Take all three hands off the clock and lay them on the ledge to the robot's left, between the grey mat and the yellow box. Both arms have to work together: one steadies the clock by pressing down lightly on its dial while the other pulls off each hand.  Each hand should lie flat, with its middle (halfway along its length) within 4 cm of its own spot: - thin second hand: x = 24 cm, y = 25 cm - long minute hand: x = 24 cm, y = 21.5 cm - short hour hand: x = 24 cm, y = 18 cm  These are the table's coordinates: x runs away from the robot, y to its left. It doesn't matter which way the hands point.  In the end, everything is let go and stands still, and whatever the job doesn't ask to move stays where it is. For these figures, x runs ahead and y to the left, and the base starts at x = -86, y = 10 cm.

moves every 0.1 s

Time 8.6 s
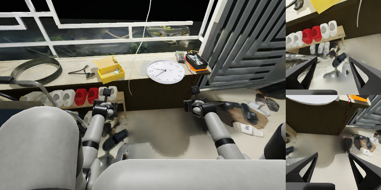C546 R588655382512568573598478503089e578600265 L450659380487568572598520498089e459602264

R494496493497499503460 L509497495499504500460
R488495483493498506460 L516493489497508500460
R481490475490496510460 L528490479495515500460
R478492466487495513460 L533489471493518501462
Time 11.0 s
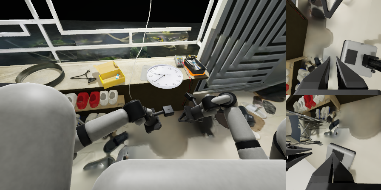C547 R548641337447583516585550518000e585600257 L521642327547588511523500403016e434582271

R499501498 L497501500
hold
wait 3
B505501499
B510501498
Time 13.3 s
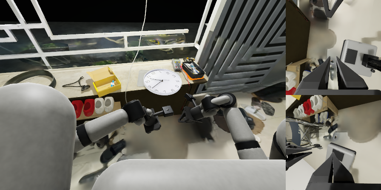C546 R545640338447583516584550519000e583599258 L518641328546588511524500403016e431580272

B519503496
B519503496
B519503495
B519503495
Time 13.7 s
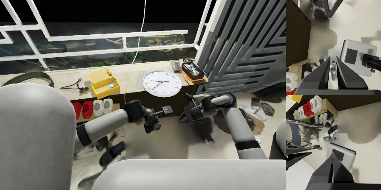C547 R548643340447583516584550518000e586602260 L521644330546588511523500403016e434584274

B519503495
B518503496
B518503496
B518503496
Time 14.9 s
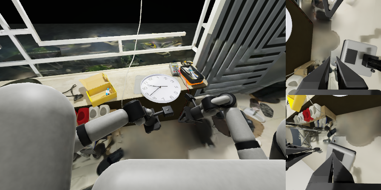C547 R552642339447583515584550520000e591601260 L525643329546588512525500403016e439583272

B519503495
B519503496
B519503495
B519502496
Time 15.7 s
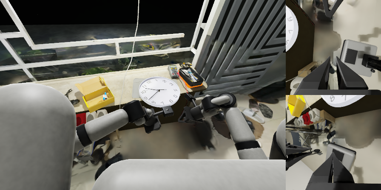C547 R550642339447583517585550517000e586601259 L523643330546588510522500402016e435582275

B518503496
B518503496
B518502495
B519502495
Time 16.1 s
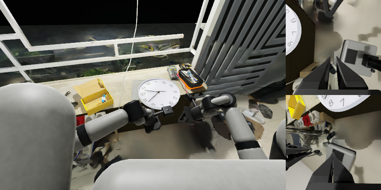C547 R546642339447583516585550518000e583601259 L519643329546588511523500403016e432583274

B519502495
B519502495
B519502496
B519502496
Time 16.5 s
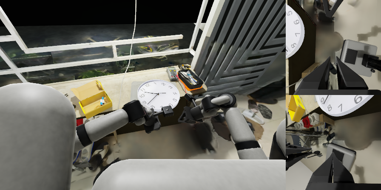C547 R550642338447583516585550518000e586601258 L522643329546588510522500402016e435583274

B519502496
B519502495
B519502495
B519502495
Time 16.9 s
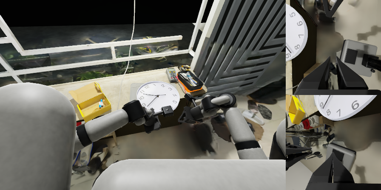C546 R548641343447583516584550519000e586600263 L521642333546588511524500403016e435582276

B519502496
B519502496
B519502496
B519501495
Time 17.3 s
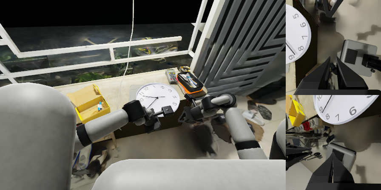C546 R548642339447583516584550518000e585600259 L521643329546588511523500403016e434582273

B519501495
B519501495
B519501495
B519501496
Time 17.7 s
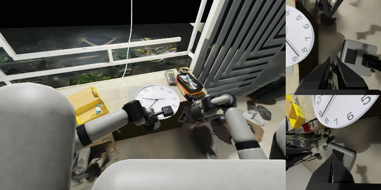C546 R549643341447583516584550519000e586602261 L522644331546588511523500403016e435584275

B519501496
B519501496
B519501495
B519501495
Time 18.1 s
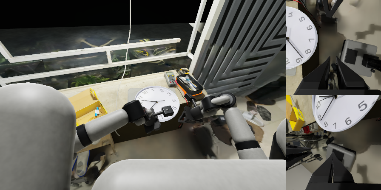C546 R547642340447583516584550519000e584601261 L520643330546588511524500403016e433582274

B519501495
B519501495
B519501496
B519501496
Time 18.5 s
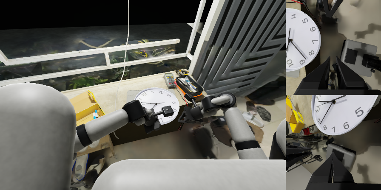C547 R550641341447583516584550519000e588600261 L523642331546588511523500403016e436581275

B519501496
B519501495
B519501495
B519501495
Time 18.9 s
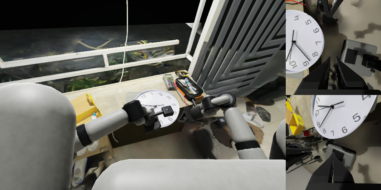C547 R548643339447583516585550518000e585602259 L520644329546588511523500403016e433583274

B519501496
B519501496
B519501496
B519501495
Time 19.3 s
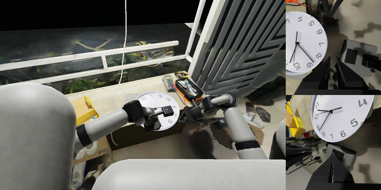C546 R549642343447583516585550518000e586601263 L522643333546588511523500403016e435583278

B519501495
B519501495
B519501495
B519501496
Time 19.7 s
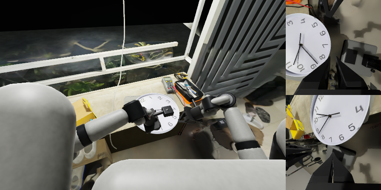C546 R545642342447583516585550518000e583601262 L518643332546588511523500403016e431583277

B519501496
B519501495
B519501495
B519501495
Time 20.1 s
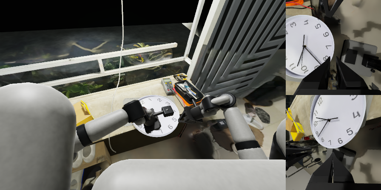C546 R547640342447583516584550519000e584599262 L519641332546588511523500403016e433581277

B519501496
B519501496
B519501496
B519501495
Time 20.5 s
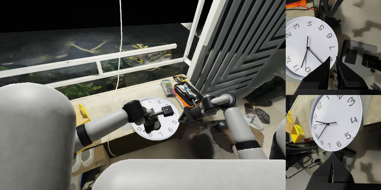C547 R547641343447583516585550518000e584600264 L519642334546588511523500403016e432582278

B519501495
B519501495
B520501495
B520501496
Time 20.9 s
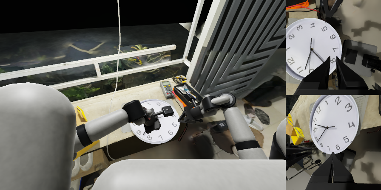C547 R554643342447583516585550518000e591602262 L526644332546588511523500403016e439584277

B520501496
B519501496
B519501495
B519500495
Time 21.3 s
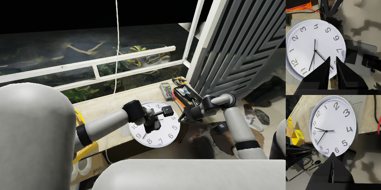C547 R545645336447583516585550518000e583604256 L518646326546588511523500403016e431586271

B519500495
B519501495
B519501496
B519501496
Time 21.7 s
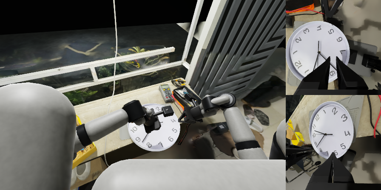C547 R545642340447583516584550518000e582601260 L518643330546588511523500403016e431582275

B519501496
B519501495
B519501495
B519501495
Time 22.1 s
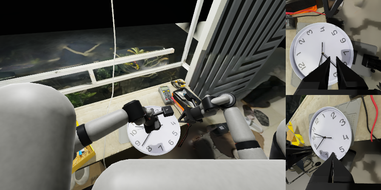C546 R549639340447583516585550518000e585598260 L521640331546588511523500403016e434580275

B519501495
B519501496
B519501496
B519501496
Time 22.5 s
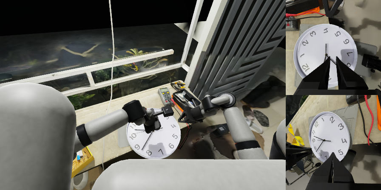C546 R551640338447583516584550519000e589598258 L524640328546588511524500403016e437580272

B514501497
B509500498
hold
hold
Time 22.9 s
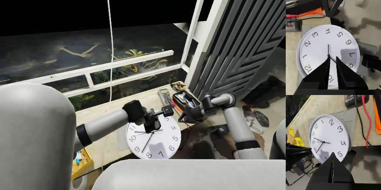C547 R549643339447583516585550518000e586601259 L522643329546588511523500403016e435583274

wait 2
R493506505 L502506506
R485513510 L503513511
R477520516 L506520515
R474521522 L508522516
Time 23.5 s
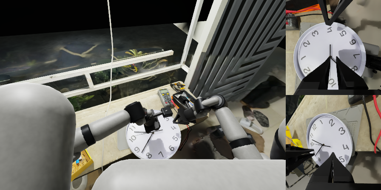C547 R542650342447584514585550517000e585600262 L522650333545589510523500403016e437585275

R480522518 L506523512
R487521513 L505521507
R496520507 L504520501
R500520503 L503518500
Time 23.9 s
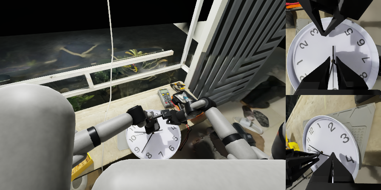C547 R537659346447583515584551517000e584599267 L523659335545589510523500403016e441587275

R502511502 L502510500
R503503502 L502502501
R501498503 L503498502
R501498503 L503498502
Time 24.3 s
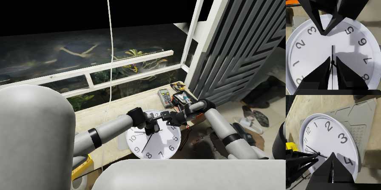C547 R537662346447583515584551517000e585598267 L523661335545589510523499403016e441588275

R501498502 L503498502
R500498502 L502498502
R501498502 L501499502
R500499501
